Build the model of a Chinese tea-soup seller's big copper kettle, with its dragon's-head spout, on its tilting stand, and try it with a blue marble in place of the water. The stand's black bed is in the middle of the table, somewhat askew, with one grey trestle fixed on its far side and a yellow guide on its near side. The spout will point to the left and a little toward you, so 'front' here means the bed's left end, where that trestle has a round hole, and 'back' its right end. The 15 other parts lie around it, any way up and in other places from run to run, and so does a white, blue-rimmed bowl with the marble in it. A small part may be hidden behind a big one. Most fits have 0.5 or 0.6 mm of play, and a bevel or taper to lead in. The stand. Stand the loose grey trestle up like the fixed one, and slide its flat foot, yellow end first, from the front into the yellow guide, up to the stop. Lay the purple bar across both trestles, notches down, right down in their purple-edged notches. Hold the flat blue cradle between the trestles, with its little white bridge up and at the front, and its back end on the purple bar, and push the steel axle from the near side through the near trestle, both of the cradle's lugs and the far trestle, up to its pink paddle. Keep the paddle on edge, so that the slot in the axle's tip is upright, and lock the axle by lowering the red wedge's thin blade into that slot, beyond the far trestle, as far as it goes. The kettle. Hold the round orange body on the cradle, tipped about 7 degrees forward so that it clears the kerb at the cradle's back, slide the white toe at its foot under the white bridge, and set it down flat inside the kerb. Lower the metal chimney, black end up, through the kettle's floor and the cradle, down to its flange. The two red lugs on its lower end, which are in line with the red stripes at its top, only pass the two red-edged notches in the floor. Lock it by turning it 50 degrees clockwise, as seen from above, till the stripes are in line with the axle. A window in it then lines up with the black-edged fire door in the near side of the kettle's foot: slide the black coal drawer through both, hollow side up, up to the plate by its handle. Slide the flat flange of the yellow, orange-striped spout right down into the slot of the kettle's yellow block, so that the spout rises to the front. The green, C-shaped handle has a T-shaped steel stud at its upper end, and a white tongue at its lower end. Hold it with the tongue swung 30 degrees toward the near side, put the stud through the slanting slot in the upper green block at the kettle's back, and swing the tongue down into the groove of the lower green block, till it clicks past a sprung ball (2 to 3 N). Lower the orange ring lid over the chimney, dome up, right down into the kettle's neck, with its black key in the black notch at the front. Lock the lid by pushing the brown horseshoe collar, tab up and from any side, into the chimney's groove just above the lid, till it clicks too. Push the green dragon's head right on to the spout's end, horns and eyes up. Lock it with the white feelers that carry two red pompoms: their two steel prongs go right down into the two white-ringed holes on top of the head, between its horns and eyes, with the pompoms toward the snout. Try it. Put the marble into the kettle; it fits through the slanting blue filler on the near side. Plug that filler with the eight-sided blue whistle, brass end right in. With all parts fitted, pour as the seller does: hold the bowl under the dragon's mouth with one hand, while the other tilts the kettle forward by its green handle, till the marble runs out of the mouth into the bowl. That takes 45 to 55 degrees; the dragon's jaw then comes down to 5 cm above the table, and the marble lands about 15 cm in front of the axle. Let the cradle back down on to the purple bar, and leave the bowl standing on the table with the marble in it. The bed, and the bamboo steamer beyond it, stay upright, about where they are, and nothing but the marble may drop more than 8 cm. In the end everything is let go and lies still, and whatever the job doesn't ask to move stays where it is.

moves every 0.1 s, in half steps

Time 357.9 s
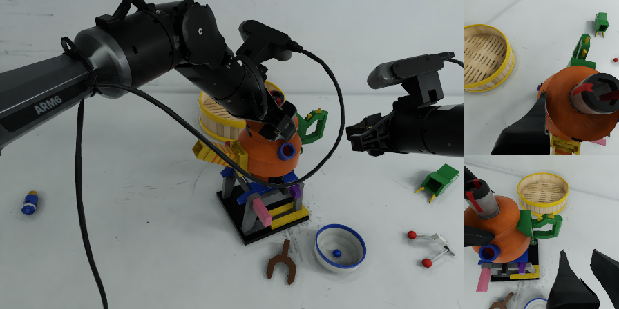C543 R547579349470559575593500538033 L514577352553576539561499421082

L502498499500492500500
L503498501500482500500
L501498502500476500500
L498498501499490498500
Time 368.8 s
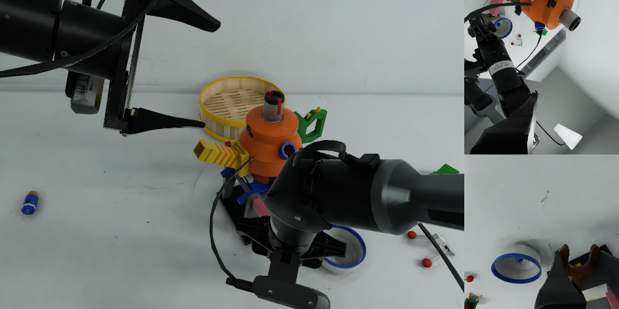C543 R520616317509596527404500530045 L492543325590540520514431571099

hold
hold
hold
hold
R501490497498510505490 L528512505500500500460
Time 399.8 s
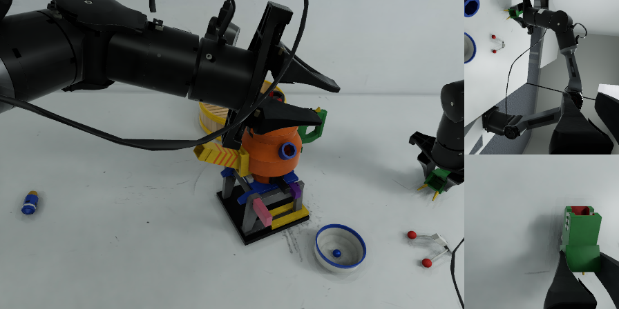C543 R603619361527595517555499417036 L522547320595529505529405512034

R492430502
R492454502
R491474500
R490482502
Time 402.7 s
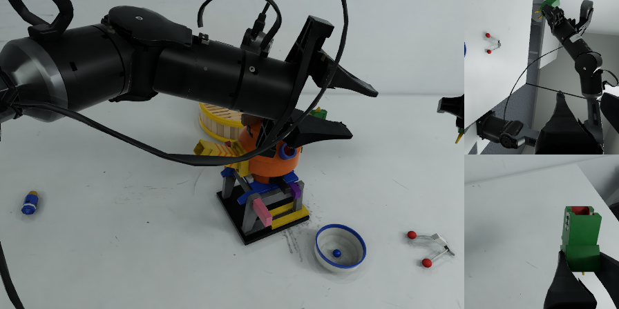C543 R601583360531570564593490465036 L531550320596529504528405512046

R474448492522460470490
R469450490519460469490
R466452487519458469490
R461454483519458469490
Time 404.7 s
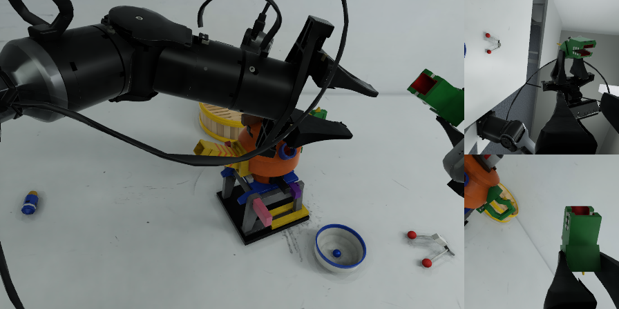C543 R564557331481512597549415521036 L531550320596529504528405512046

R444496455524474476490
R455496464520480482490
R469496477514486492490
R474498481511488495490
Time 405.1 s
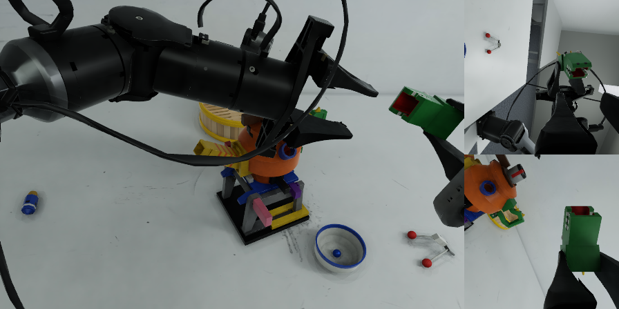C543 R558556325472506596536408517036 L531550320596529504528405512046

R476500482509490496490
R475502483508490494490
R478502486509490496490
R481500487510492498490
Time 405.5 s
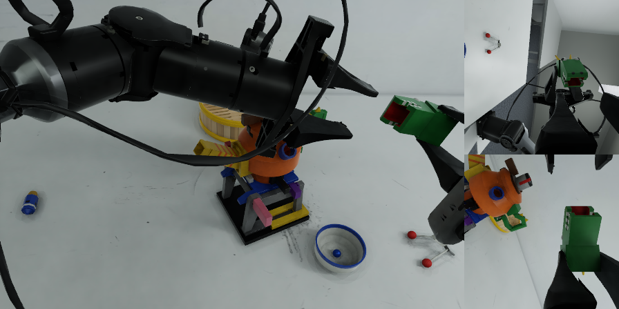C543 R555557323467504594530406515036 L531550320596529504528405512046

R481500487508492498490
R481500487508492498490
R484500490506492499490
R490500493504494500490
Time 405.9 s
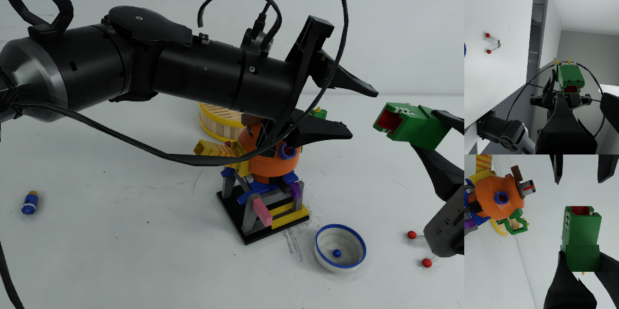C543 R553557321464502593527405513036 L531550320596529504528405512046

R493498494
R494500496
R495500498
R497502499
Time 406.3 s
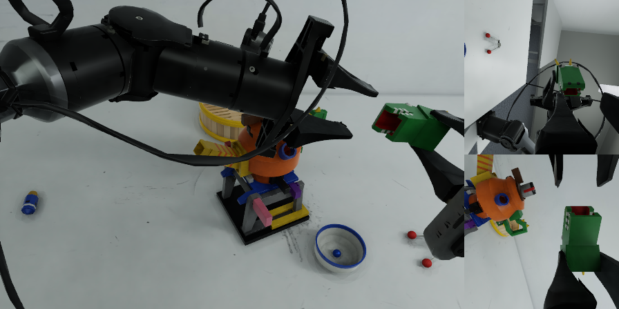C543 R552557321463501593526404512036 L531550320596529504528405512046

hold
hold
hold
hold
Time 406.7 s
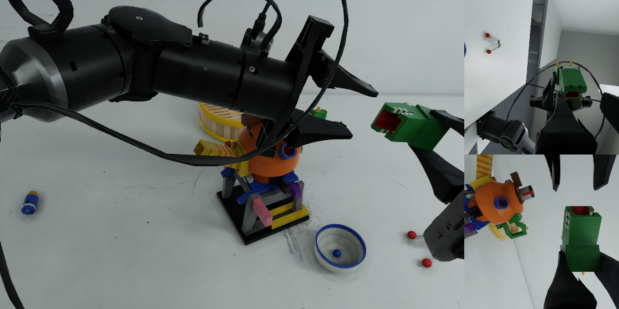C543 R551556320462500593528405511036 L531550320596529504528405512046

hold
L522504499500502500500
L539508498
L544510500499504498500
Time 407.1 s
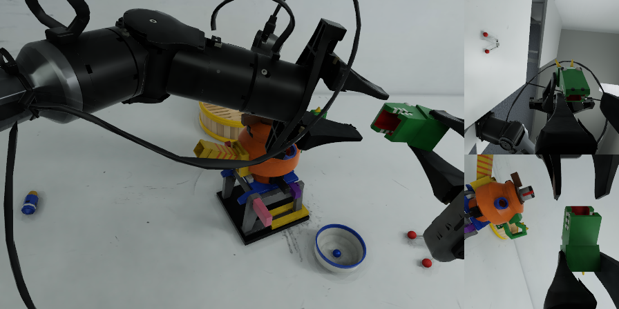C543 R551556320462500593528405512036 L535551319596529503528405511046

L539510500
L532506503
L526502504
L521500503
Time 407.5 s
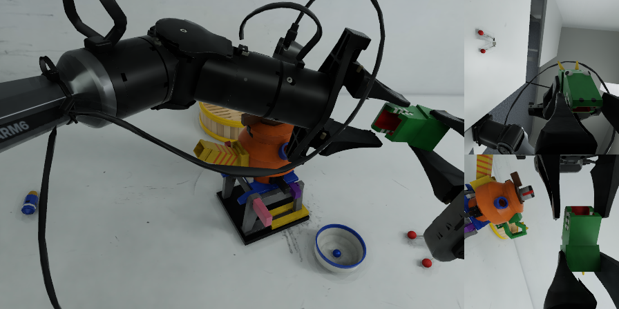C543 R551556320462500593528405511036 L540553319596528502528405511046

L519502502
L512502501
L512502501
L514500502
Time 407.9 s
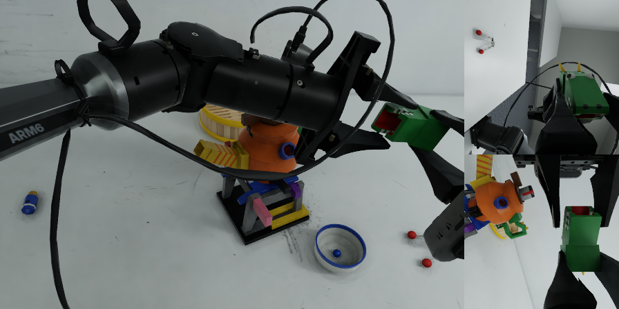C543 R551556320462500593528405511036 L543554319596528502528405511046

L514502502
L510500502
L503500503
hold
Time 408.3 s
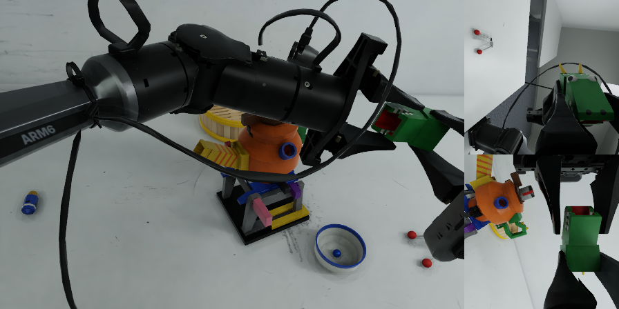C543 R551556320462500593528405511036 L544554320596528502528405511046

hold
hold
hold
hold
hold
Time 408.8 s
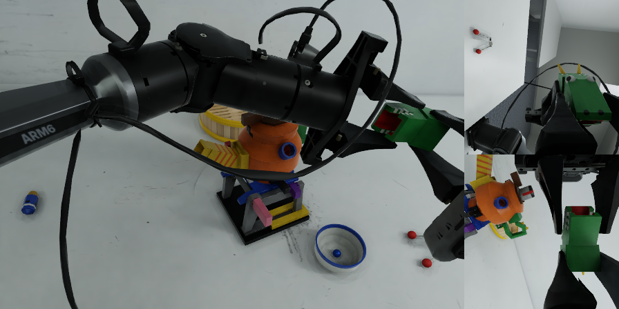C543 R551556320462500593528405511036 L544554320596528502527405512046

L500502500500500500472
L500502500501500502472
L500500500501500502486
L500498500500500500490
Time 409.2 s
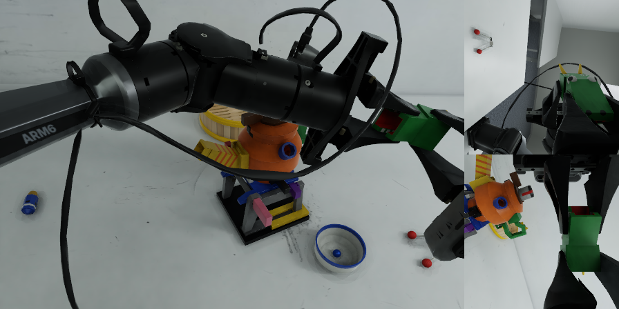C543 R552556320463500593528405511036 L544554320596528502528405512030

L500500500500500500490
L500500500500500500490
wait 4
R499500498500500500521
R499500498500500500521
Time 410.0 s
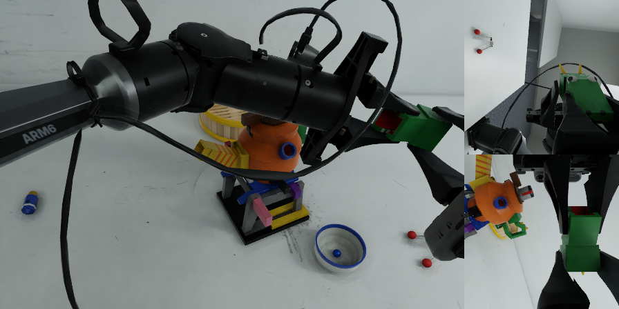C543 R552556320463500593528405511043 L544554320596528502528405512030

R500500500500500500514
hold
hold
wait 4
R505502487
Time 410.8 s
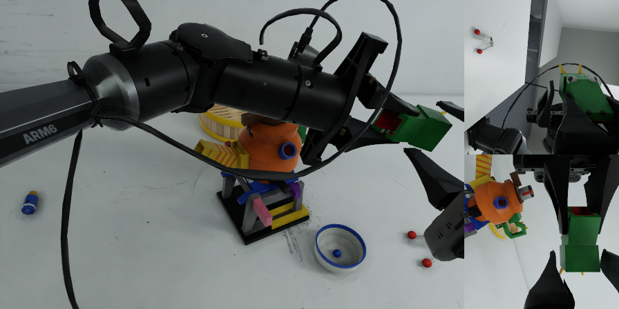C543 R552556320463500593528405512056 L544554320596528502528405512030

R511502475
R516502464
R518498459
R515496460 L471498509509500500490
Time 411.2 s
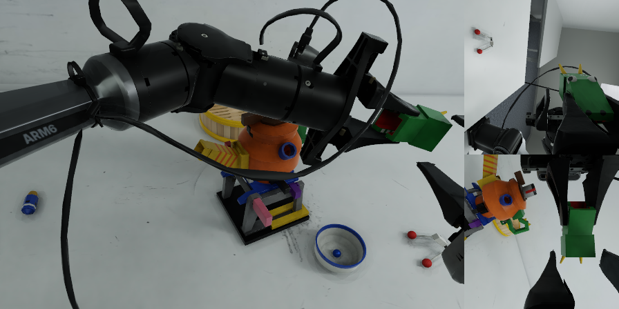C543 R554557315463501593528405512056 L544554320596529502528405512030

R510496465500500500500 L442496518517500503490
R509496467 L422494522524500504490
R498476477501496513500 L412496525531502506490
R485456487502492528500 L412502520536504508490
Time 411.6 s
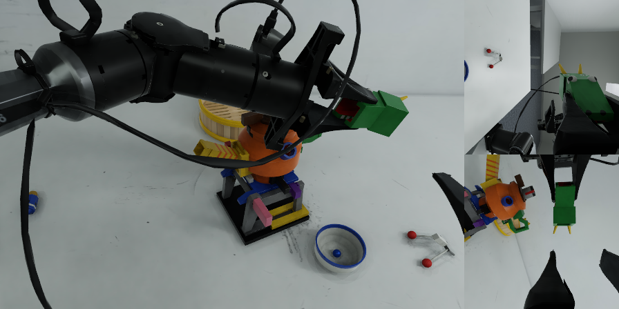C543 R555556310462500593531406512056 L533553325595530508530405499030

R481452493504492527500 L431506512529504506490
R478438495503490531500 L431510512532506507490
R478430495504490538500 L425512514535506510490
R487444495503494530500 L445510505527506507490
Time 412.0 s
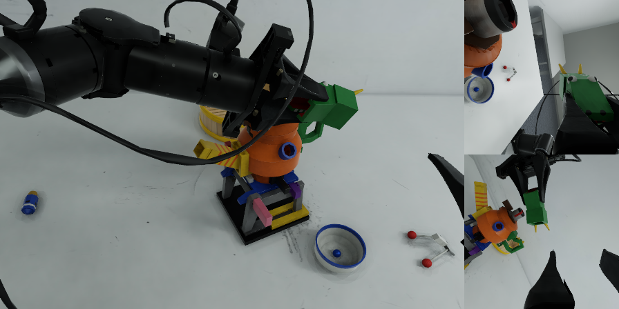C543 R551548309457492590546412514056 L521554329594532513534408481030

R497466499501498517500 L441510505530506508490
R504482500502502508500 L433514507535506510490
R504486500 L425518504542508514490
R504488500 L420518508544508515490
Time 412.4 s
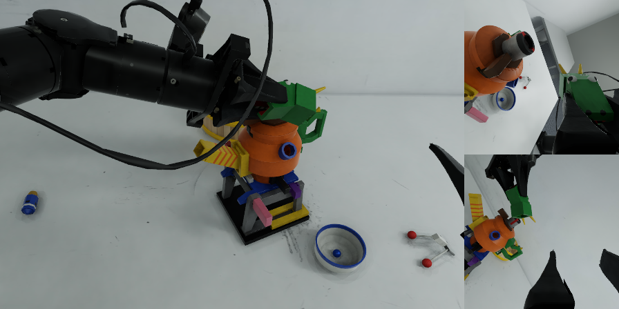C543 R550546309456490589550415515056 L510555332592534518539416462030

R504488500 L423520504544510515490
R502490499 L426520501544510515490
R502492499 L428522497542510516490
R502496499 L432522496542510516490
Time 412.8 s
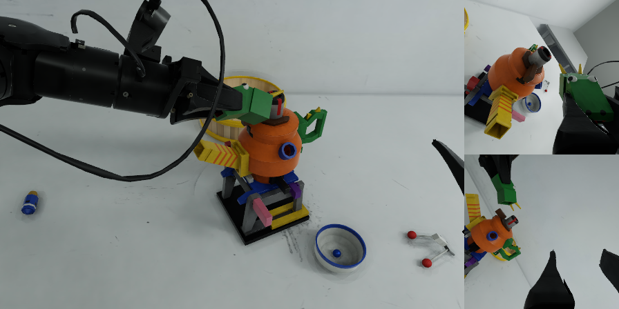C543 R551545309457489590551415514056 L499558334590537524543429444030

L434524495543510518490
L437524492543512518490
L439526491541512518490
L442526489541512518490
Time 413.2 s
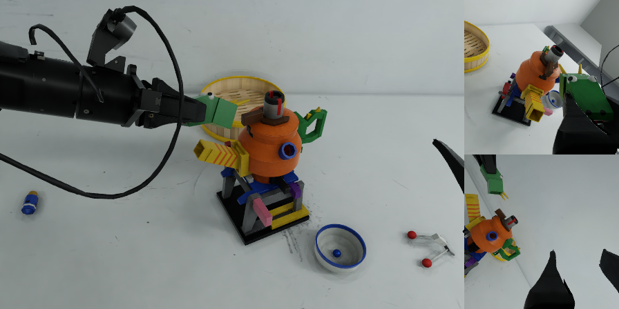C543 R551545309457489590551415514056 L486561335587539530547453425030

L447528489541512518490
L450530488540512519490
L455530488539512517490
L464528488534512517490
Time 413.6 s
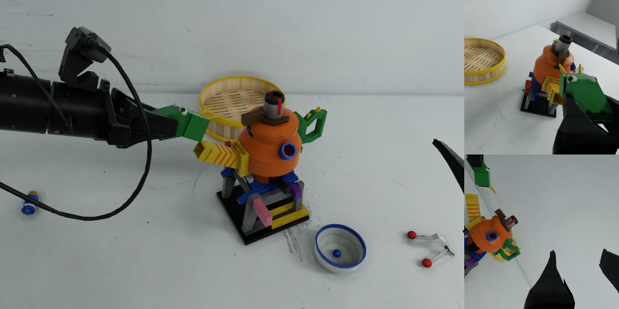C543 R551545309457489590551415514056 L478565335584542535548475416030

L475522489526510513490
L490520492519508509490
L497522493513506505490
L500520496511504504490
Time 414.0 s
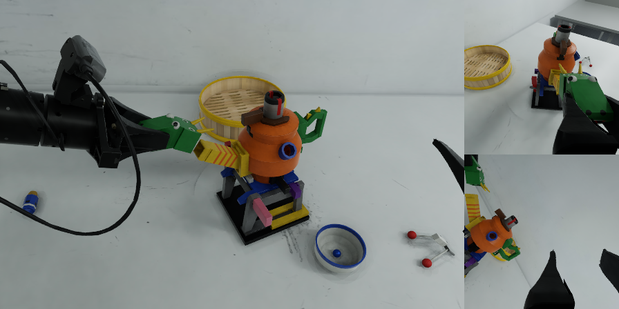C543 R551545309457489590551415514056 L475569334582544537544492411030

L502518499510502502490
L502520499508502503490
L502520499508502503490
L504520498505502502490
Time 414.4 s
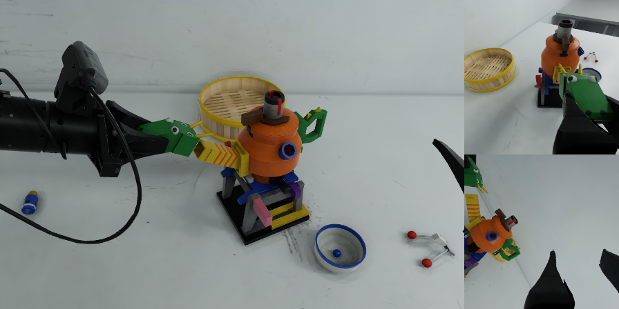C543 R551545309457489590551415514056 L475571335581544539544499410030

L505516498
L505512496
L505510496
L505510496496502495490
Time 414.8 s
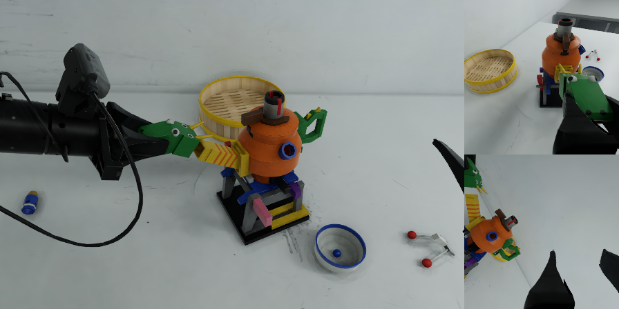C543 R551545309457489590551415514056 L475572335581544540543502410030

L505510496494502496490
L504508494494502496490
L504506494
L504502494
